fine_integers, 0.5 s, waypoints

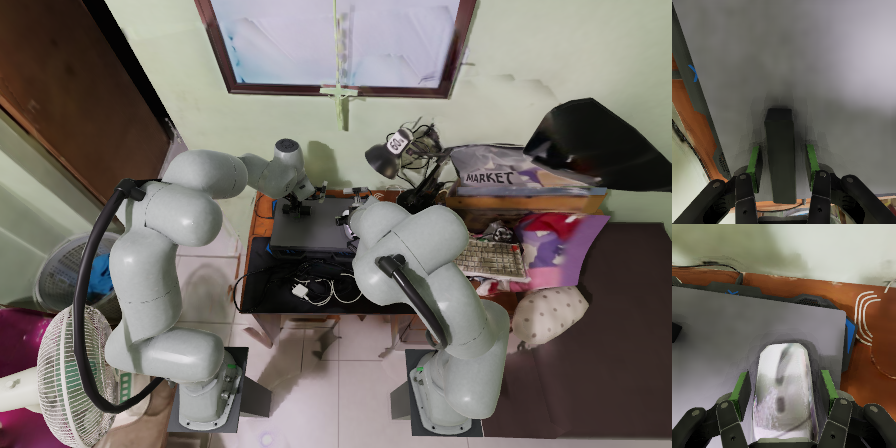R 529 -82 80, 60 14 -79, 19 -98 -4, 73. L 566 121 71, 0 0 -100, -100 9 0, 48. Camera -153 -41 1170, 51 1 -86, 2 -100 -1
52927,-8230,7967,-28741,-2511,-9802,7272,56644,12055,7090,21126,-23233,-67,4817

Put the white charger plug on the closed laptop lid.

51564,-8208,9796,-28757,-2584,-9819,7273,53029,11788,11829,19928,-24224,-9,5585
